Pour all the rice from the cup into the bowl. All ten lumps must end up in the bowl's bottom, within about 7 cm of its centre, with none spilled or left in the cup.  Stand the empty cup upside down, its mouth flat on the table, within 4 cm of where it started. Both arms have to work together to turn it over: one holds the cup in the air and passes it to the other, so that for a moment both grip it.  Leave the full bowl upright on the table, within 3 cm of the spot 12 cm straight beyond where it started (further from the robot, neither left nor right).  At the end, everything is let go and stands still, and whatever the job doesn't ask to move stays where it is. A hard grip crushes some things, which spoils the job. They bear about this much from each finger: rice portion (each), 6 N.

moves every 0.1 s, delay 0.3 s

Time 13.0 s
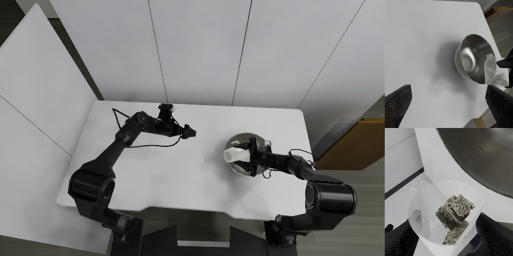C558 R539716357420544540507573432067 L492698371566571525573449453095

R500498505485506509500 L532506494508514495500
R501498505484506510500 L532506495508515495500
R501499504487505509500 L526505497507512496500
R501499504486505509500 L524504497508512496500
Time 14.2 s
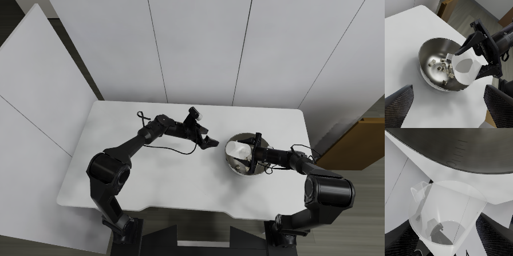C558 R542716361420544540475536410067 L517701366583556508536459416091

R500499503489504508500 L510503497505512496500
R500499503486505509500 L511504497506514495500
R499499502490503507500 L507503497504510496500
R499499501494501505500 L504502498502505497500
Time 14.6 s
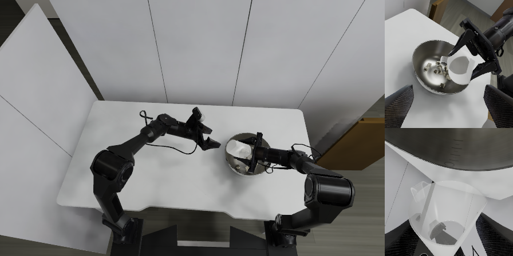C558 R542715361420544540470529409067 L520701366585553504528462412091

R499499500497500504500 L502501499
R498499500498499503500
R498499500499499503500
R498500500499499503500 L501502500
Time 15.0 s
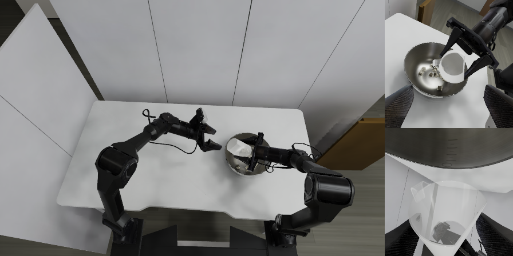C558 R543715362420544540464517408067 L522702365587550497516467407091

R498500500499499503500
R498499500499499503500
R498499500499499503500
R498499500499499503500
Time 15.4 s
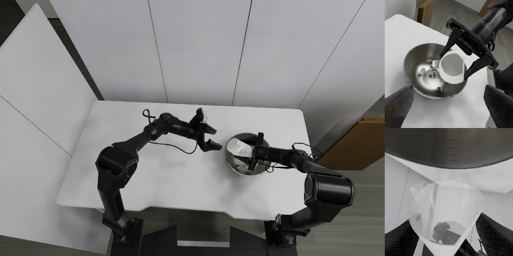C558 R543716362420544540464517408067 L523702364587549496515466407091

R498499500499499503500
R498499500499499503500
R498499500499499503500
hold
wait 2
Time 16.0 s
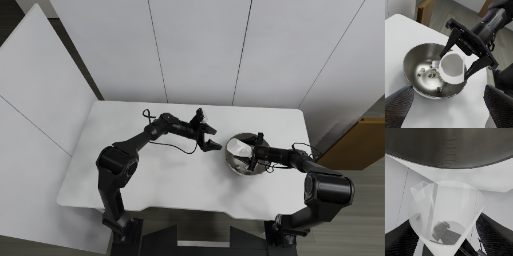C558 R543716362419543540464517408067 L523702365587549496515466407091

hold
hold
hold
hold
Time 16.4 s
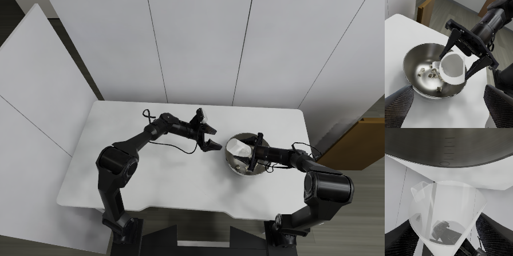C558 R542715362418542539464515408067 L523702365587549496515466407091

hold
L512506498498501497500
L523513496497503493500
L519511497498502494500
L522509496499502496495
L523506497500501498495
L524507497
L518506499
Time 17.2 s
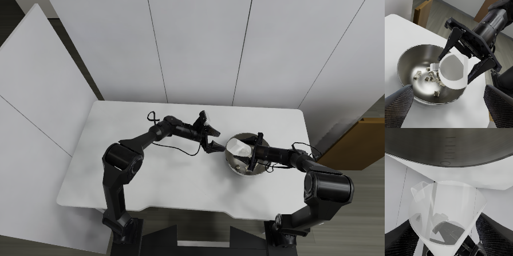C558 R542715362418542539464515408067 L527706365589545494513462408091

L515505501
L513504501
L512504501
L511504501
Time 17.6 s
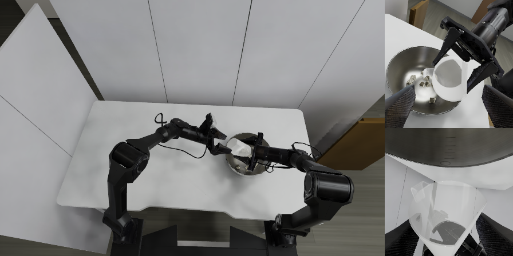C558 R542715362418542539464515408067 L534709363590543492510461409086

L510503501
L510503501501500500495
L510502501501500500495
L508502501501499500493
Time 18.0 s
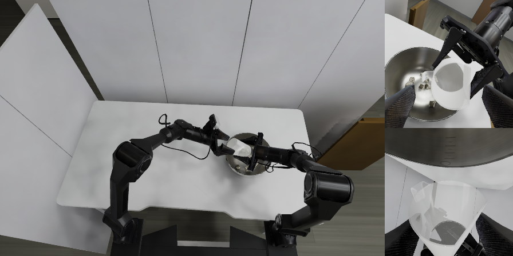C558 R542715362418542539464515408067 L537710363590543492511461409086

L505501500501499500490
L504500501501499500490
L502500500501499500490
L502500500501500500490
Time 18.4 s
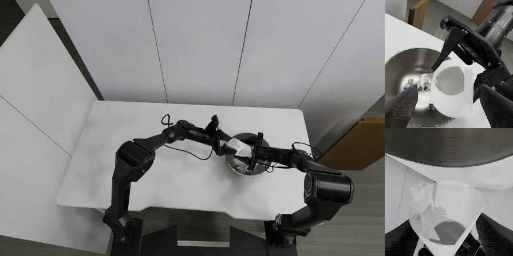C558 R542715362418542539464515408067 L539711363590543492510461409077

L502500500501500501490
L502500500501500501490
L502500500501500501490
L502501499501500501490
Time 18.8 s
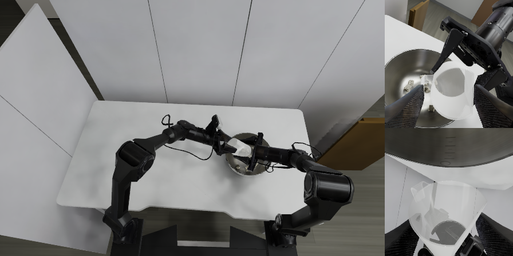C558 R542715362418542539464515408067 L539711363590542492510461409063

L501501500501499501490
L500501501501499501490
L500501501501499501495
L500501501501499501495
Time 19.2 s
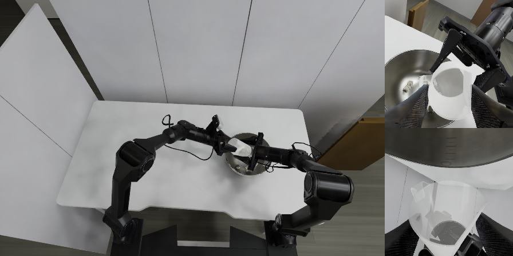C558 R542715362418542539464515408067 L540711363590542492510461408051

L500501501501499501495
L500501501501499501505
hold
hold
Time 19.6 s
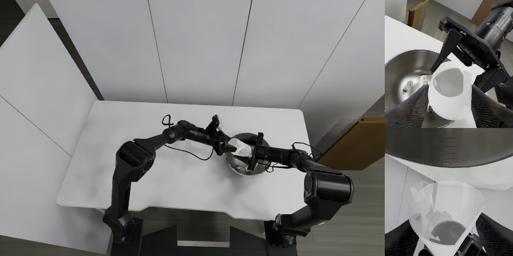C558 R542715362418542539464515408067 L540711363590542492510461408050

hold
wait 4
R500500500499500500529
R500500500499500500529
R500500500500500500517
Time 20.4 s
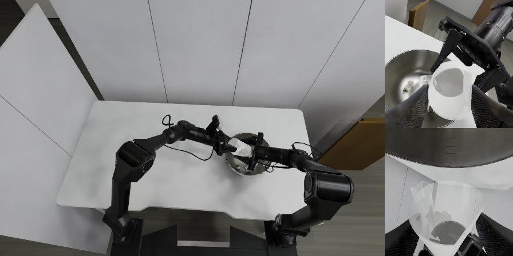C558 R542715362418542539464516408067 L540711363590542492510462408050

L501498496
L501498496
L500498496
L501499496
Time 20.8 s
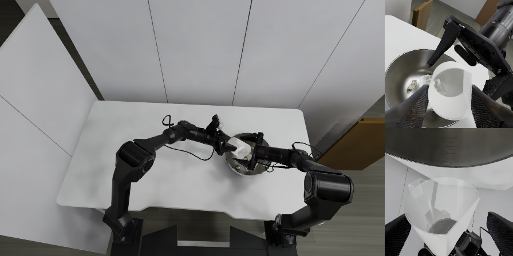C558 R542715362418542539464516408094 L540712364590544495513463408050

R512495493499500499500 L489498501
R524490486499499498500 L477497506
R526489483499498493500 L466498509499501502500
R522493483500496487500 L458498513500499504500
R517495487500496485500 L461498511500499505500
R515498489500496484500 L461501509499498508500
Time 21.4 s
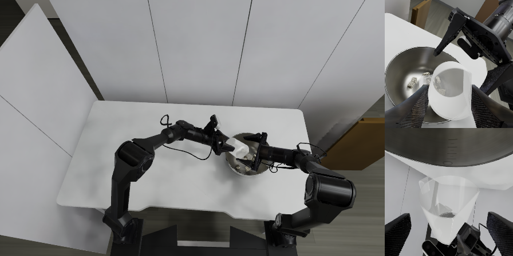C558 R547713360419543539464516408094 L536712365590544494512462408050

R515500489500496484500 L460503508498497511500
R516501490500497483500 L458505508498496513500
R515503491500497482500 L457507509498495514500
R515504492501498482500 L456509509498494514500
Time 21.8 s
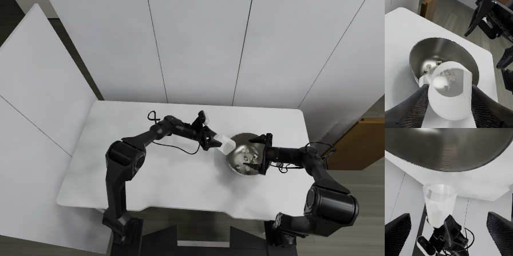C558 R551711356423553535472521406094 L525712369587549496517464408050

R514504493501498482500 L456510509498494514500
R513505493501497482495 L456512510498493514500
R513506493501497481495 L456514510499493515500
R512506494502497482500 L459514510499493514500
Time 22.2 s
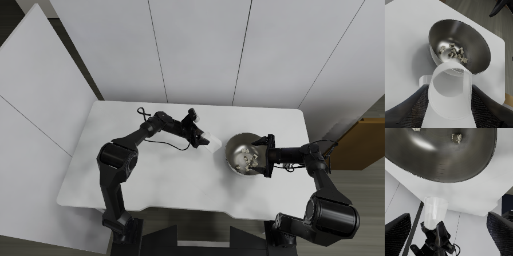C558 R555711351433567530482524405094 L509715373577563501528466410050

R512507494503497481490 L460517510499493516500
R512508494503497480495 L459519510499492517500
R511507497503498483494 L466516509500493514500
R512509496503498481490 L466518509500492516500
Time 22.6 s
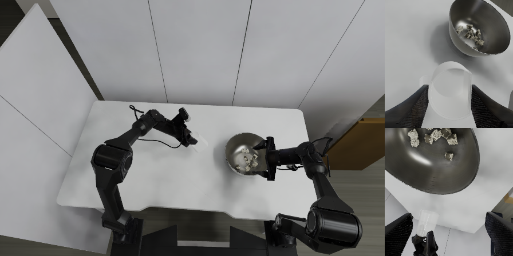C558 R558713347444579525493525404088 L496719376566575504539471413050

R512511495504496478490 L465522509500491518500
R513515494504495476490 L466526509499489521500
R514518493504496475490 L469528508499489522500
R511513496503498483490 L480520506500492515500
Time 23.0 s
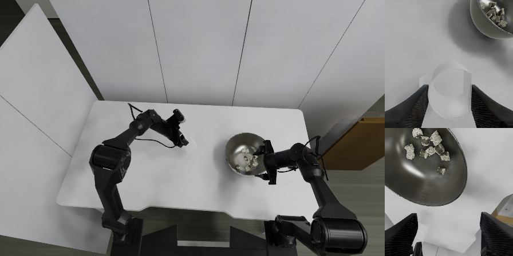C558 R560716343459589522504526403075 L485726378551585507549478416050

R511512498503498485490 L486521505500495510500
R509511499503497487490 L490521504500497507500
R508512499504497487493 L491522503500497507500
R507511500503498489500 L492520502500497506500
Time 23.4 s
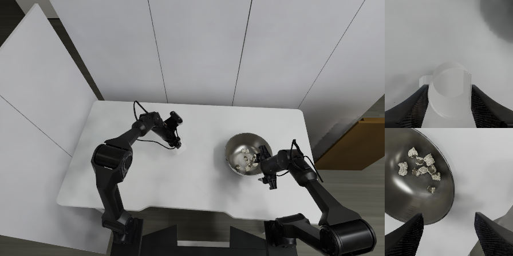C558 R563721340479596520515524404063 L477732380533594511561488421050

R505507502503499493500 L495517502500498504500
R503504503502499497500 L496514502
R502503503 L498513502
R501503503 L498512502
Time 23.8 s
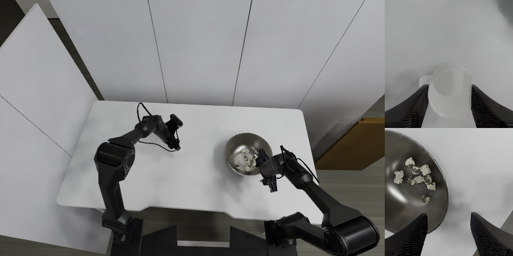C558 R565724338492597521521523405052 L474739380525596512563493423050

R500503503 L498512502
R500503503 L499511502
R500502503 L499509502
R500503503 L499506501
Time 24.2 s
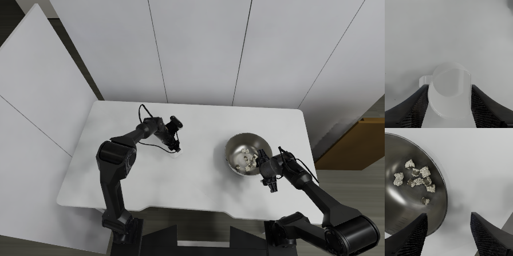C558 R566724338494597522522523405052 L473742380524596512564493424050

R500503503 L499504501
R500502503 L499504501
R500503503 L499504501
R500503503 L499504501
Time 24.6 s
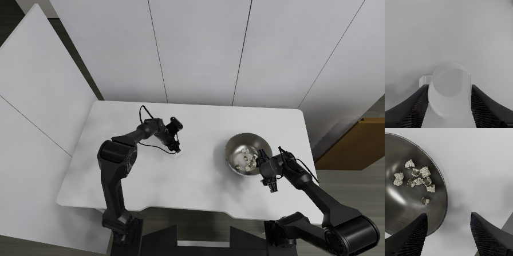C558 R566724338494597522522523405052 L473744381524596512564494423050

R501502503 L499504500
R501502503 L499504500
R500503503 L499504501
R500503503 L499504501
R500502503 L499504500
R500502503 L499504500
R500503503 L499504501
R500503503 L499504500
R500513507 L499504500500499500532
R500524511 L499504500500499500532
R499532513 L496490499500499500524
R499533513 L493477497500500499507
R499527512 L491464495
